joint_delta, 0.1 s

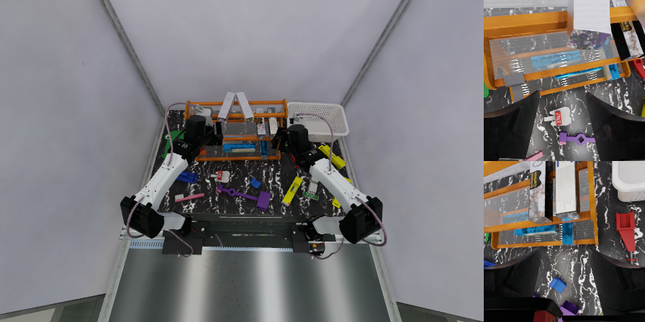R joints 26 77 65 -19 10 27, 367 -138 239, 83 21 -52, 5 -95 -31, 71. L joints -22 77 72 -26 -4 -13, 374 163 274, 83 -24 -50, -19 -97 15, 70. Camera -152 17 975, 49 2 -87, 3 -100 -1

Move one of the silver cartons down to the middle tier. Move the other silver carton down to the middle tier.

R574512520554584453499 L467481475617443547499
